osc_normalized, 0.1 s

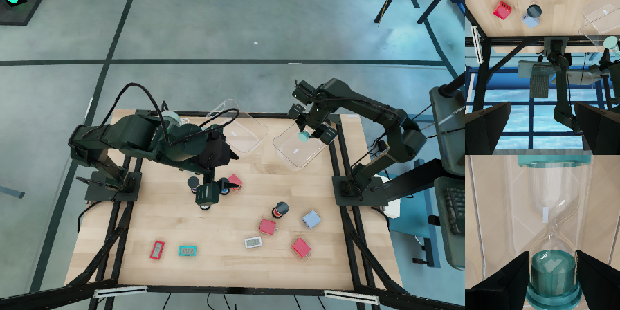R 187 -268 161, -2 -1 -100, -70 -71 2, 35. L -69 19 410, -1 -79 -61, 100 -2 1, 69. Camera -263 24 935, 41 0 -91, 2 -100 1

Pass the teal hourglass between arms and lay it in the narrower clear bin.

[0.005, 0.003, -0.028, 0.000, 0.000, 0.000, 0.62, 0.000, 0.000, 0.000, 0.000, 0.000, 0.000, -0.76]
